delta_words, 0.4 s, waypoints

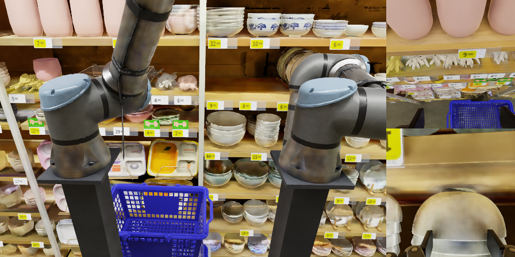R 560 600 1143, 10 35 93, -99 0 10, 66. L -351 -40 958, -1 87 49, 100 3 -5, 88. Camera 399, 0 44 90, 100 0 0

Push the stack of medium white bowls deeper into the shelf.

R right 4 up 4 away 33 tipaway 0 open 1
